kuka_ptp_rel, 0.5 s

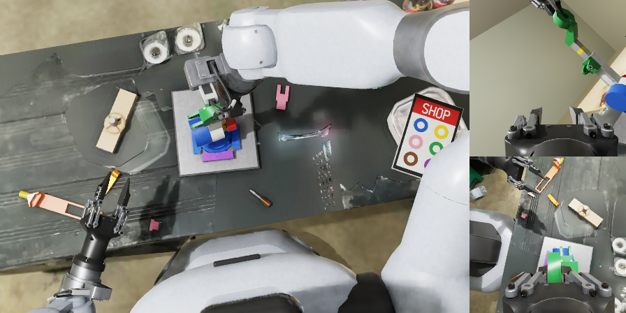R joints 66 74 -113 106 81 -22 -34, 385 -9 394, -6 26 -96, 99 16 -1, 20. L joints 72 -36 33 -81 27 -31 -68, 315 213 241, 87 -48 9, -30 -67 -68, 45. Camera 118 1 1500, 16 -3 -99, -18 -98 0

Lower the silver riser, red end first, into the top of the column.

R: PTP_REL {A1 -8.47, A2 0.12, A3 0.27, A4 -1.92, A5 -3.29, A6 -0.11, A7 5.11}
R: GRIP(0.0)
L: PTP_REL {A1 -2.30, A2 10.95, A3 2.24, A4 -6.86, A5 -8.84, A6 1.43, A7 20.65}
